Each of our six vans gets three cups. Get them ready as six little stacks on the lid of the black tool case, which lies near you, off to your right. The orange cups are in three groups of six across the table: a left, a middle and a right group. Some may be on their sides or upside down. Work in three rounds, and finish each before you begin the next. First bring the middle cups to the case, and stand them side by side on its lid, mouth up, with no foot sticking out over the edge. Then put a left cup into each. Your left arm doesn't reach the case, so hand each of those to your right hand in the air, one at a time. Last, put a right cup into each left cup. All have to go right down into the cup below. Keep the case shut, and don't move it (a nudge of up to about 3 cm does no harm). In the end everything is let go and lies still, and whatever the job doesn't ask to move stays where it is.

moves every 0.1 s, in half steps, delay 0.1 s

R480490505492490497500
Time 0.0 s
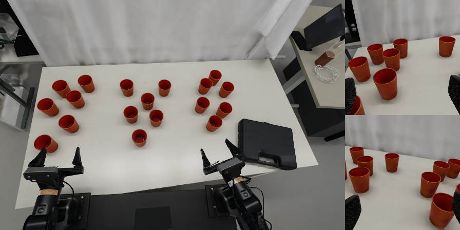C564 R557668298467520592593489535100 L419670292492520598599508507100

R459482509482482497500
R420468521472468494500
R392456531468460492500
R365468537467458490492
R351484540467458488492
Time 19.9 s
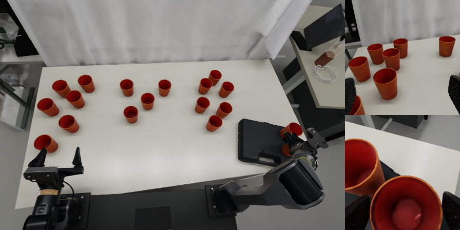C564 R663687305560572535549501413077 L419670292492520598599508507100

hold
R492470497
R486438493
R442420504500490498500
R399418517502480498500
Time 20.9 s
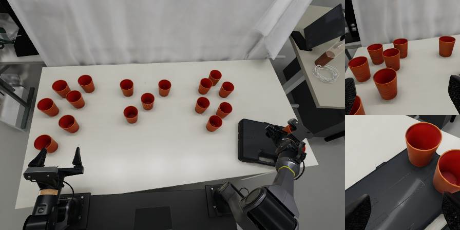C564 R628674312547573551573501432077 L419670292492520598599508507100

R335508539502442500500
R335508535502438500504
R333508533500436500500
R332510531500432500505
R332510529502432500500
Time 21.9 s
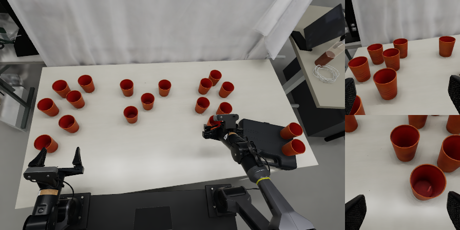C564 R557680325486574566598501520089 L419670292492520598599508507100

R330494525508444503500
R328494523506450502500
R328494523506454504500
R328492521506458504500
R330492521506460504500
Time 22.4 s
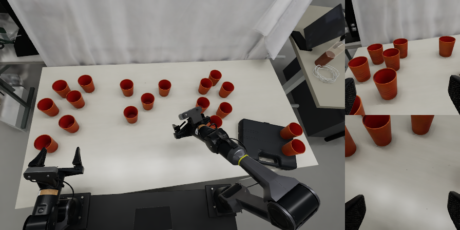C564 R522681329463573557584500554089 L419670292492520598599508507100

R328494521504466504500
R328496523504468504500
R338506525504476504500
R350514528504478504500
R388526529502488504500
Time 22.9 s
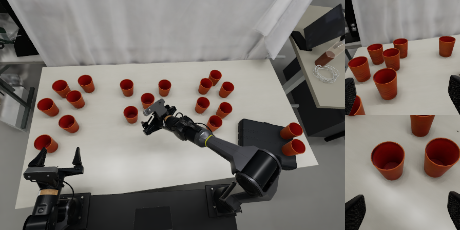C564 R488684334451572548570501571089 L419670292492520598599508507100

R420532531502492502500
R455518521
R475502512
R486488505504498504500
R488484503504498504500
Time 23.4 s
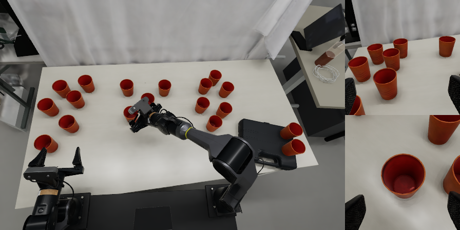C564 R479690337450574546568500573089 L419670292492520598599508507100

R488486501504500504500
R490488501
R492490501
R494492502
R498494502
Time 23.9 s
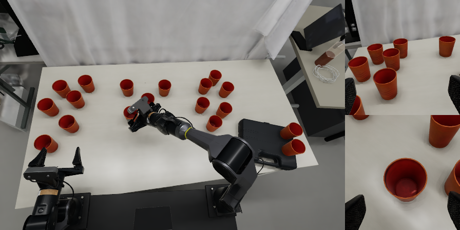C564 R478688338449572547568501573089 L419670292492520598599508507100

hold
hold
hold
R487516511
R472534524
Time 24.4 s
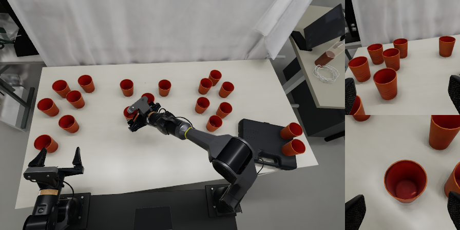C564 R478688338449572547568501573089 L419670292492520598599508507100

R464548534
R464554534
R470548528
R474542524
R479532519
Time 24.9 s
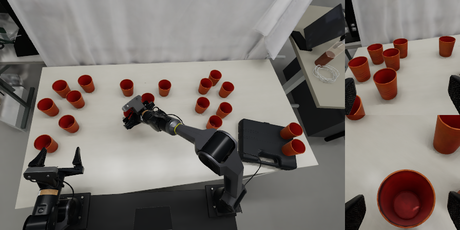C564 R471698344449572547568500573089 L419670292492520598599508507100

R483524515
R491514509
R496508504
R500504502
hold
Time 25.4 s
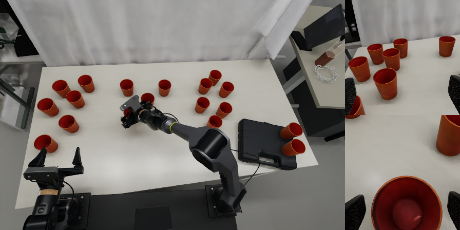C564 R469701346449572547568500573089 L419670292492520598599508507100

R500504500500500502460
R500504500500500502460
R500504500500500500460
R504506500498500500460
R504506500498500500460
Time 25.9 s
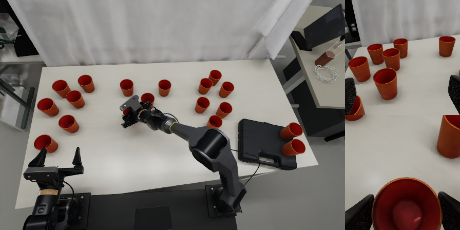C564 R468701346448571547567500574067 L419670292492520598599508507100

R504506500498500498460
R515474491
R525442486
R571420481498508498490
R611404483500514500490
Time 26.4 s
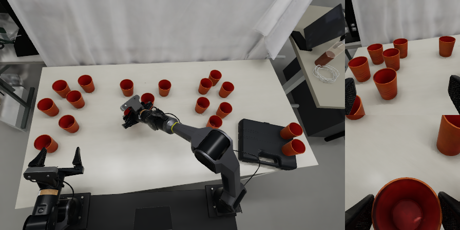C564 R471695344449572546568501573067 L419670292492520598599508507100

R647420490500524500490
R665438495500528500490
R673456495500532500490
R675464496500534498490
R675468498500538498490
